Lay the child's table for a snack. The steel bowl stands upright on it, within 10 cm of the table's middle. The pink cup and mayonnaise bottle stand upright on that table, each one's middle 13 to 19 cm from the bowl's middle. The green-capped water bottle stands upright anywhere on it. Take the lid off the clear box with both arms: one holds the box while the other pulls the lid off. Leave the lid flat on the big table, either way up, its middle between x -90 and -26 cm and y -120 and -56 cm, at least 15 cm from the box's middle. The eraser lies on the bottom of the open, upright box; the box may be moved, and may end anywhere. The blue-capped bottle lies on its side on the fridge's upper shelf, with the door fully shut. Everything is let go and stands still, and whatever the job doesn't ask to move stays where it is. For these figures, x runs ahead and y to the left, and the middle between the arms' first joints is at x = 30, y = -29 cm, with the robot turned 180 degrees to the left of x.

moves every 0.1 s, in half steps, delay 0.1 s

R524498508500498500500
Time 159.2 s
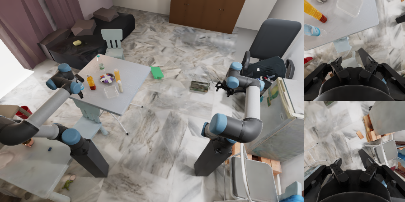C552 R652756475500600499576499434085 L353757471501600498576498435085

R548496515500496500500
R590494531500492500490
R613492538500488500490
R633492544500486500483
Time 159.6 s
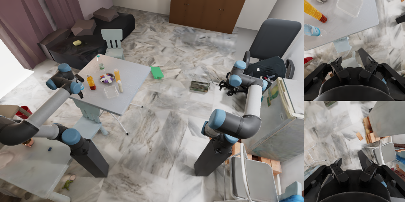C552 R668755480500600499579500439075 L353757471501600498576498435085

R635492544500486500492
R637492544500488500486
R637490544500486500493
R637490544500486500486
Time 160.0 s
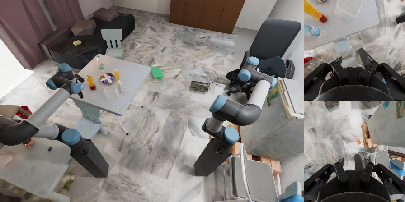C552 R690753487500600500583500445060 L353757471501600498576498435085

R637492544500486500492
R637492544500488502486
R639492544498488502493
R637494544498486502486
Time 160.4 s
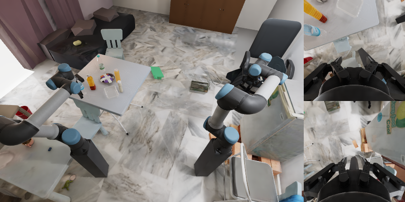C552 R718750497500600500588500453046 L353757471501600498576498435085

R637494544500486500493
R637494544500486500485
R637494544500488500493
R635496544498486502487
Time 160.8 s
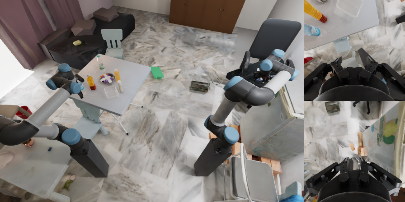C552 R740749504501600500591500460031 L353757471501600498576498435085

R637498542500486502493
R639502540500486502490
R639506536500488500495
R639516532498490502494
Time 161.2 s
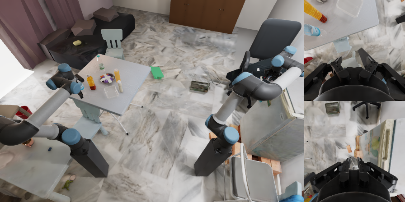C552 R769748513501600501595500468020 L353757471501600498576498435085

R638520528498490502500
R634528524498492502500
R626530520500492500500
R596526515
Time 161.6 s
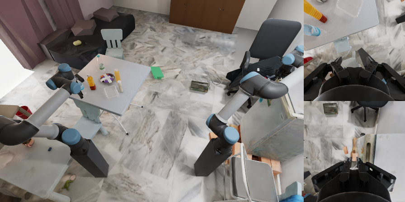C552 R790751517501600500596500473018 L353757471501600498576498435085

R570524509500496502500
R532516504
R514512500
R500508498
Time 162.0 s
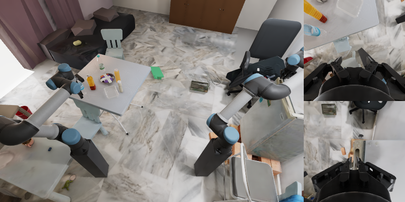C552 R799753518500600501597500474018 L353757471501600498576498435085

R500506498
R500506498
hold
hold
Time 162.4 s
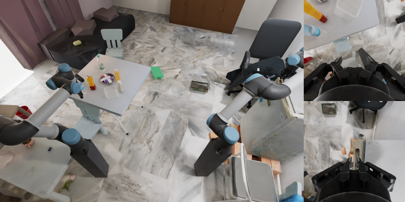C552 R799754518500600500597500474018 L353757471501600498576498435085

hold
hold
R500512502
R500524502
R500538502
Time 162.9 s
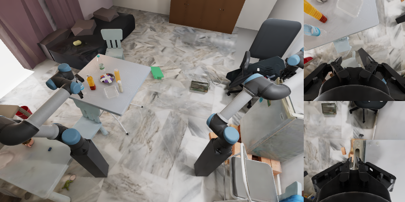C552 R799756518500600500597500474018 L353757471501600498576498435085

R500542500
R498536500
R498528500
R498516500
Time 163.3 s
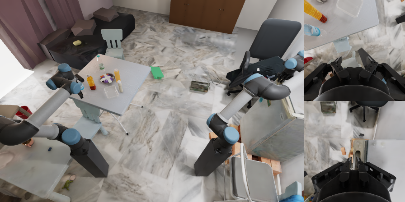C552 R799765518499600500597501474018 L353757471501600498576498435085

R498508500
R500500500
R500500500
R498496500
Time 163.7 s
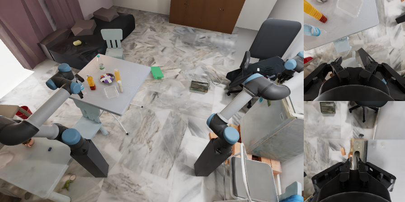C552 R800764518500600500597500474018 L353757471501600498576498435085

R498492500
R498492500
hold
hold
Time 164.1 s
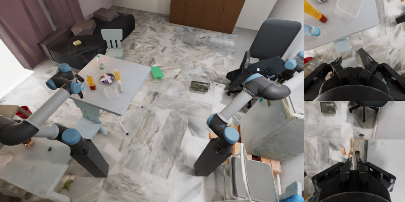C552 R800764518500600500597501474018 L353757471501600498576498435085

R498498502
R494498502
R494500502
R494502502
R496500502
R496498500
R496496500
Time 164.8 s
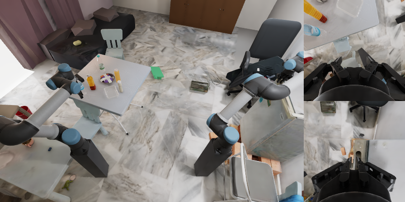C552 R799765518499600500597501475018 L353757471501600498576498435085

R498494500
R498492502
R498492502
R498494500
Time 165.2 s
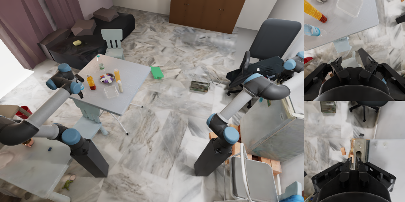C552 R799765518499600500597501474018 L353757471501600498576498435085

R500496500
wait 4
R498498500
R494498502
R490500502498498500500
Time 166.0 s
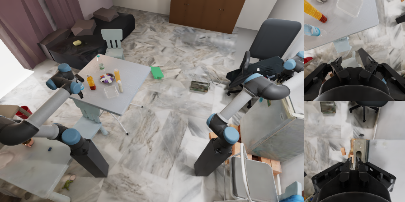C552 R798764518500600500597500474018 L353757471501600498576498435085

R486500502
R482500502500494500500
R476500504500492500500
R454500507500486500500
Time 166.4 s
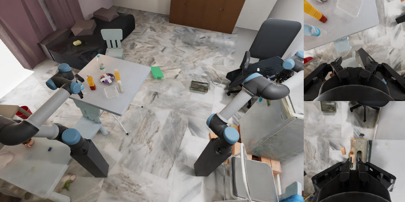C552 R796764518500600500597500477018 L353757471501600498576498435085

R434498509500480500500
R396498506502468502500
R374496504502460502500
R356496494502456504500
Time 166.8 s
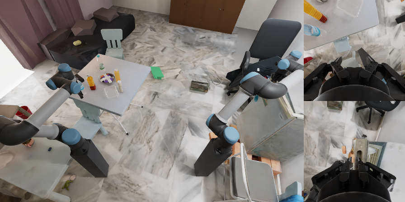C552 R779764519499600500600501494018 L353757471501600498576498435085

R356496490502456506500
R358494476500456508500
R360496470500456508500
R361496456500456506500
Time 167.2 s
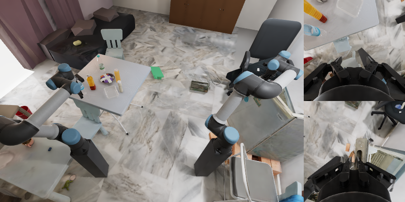C552 R750763515495600499597505525018 L353757471501600498576498435085

R363496450500456506500
R369496438498456506500
R373496432498456506500
R381498422498456506500
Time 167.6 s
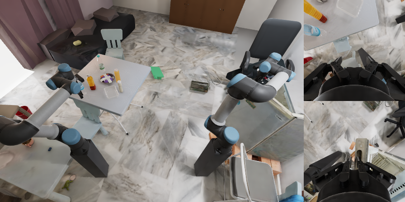C552 R730762505492600497588508548018 L353757471501600498576498435085

R385498416498454506500
R393500406496454506500
R396498398496454506500
R404498389496456506500
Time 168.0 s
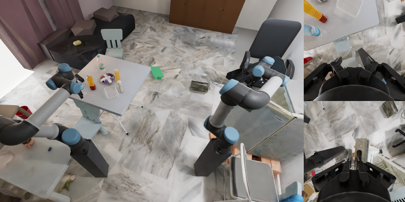C552 R709761489490599493570512570018 L353757471501600498576498435085

R410498385494456506500
R424500379490456508500
R432498375486456508500
R446498379484458508500
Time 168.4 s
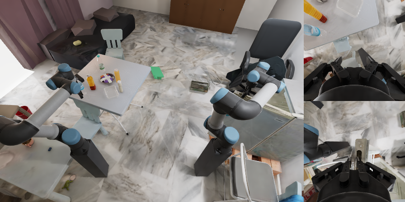C552 R695760467489598485547519586018 L353757471501600498576498435085

R452500383484462508500
R464500389484464506500
R470500390486466506500
R478500390486466504500
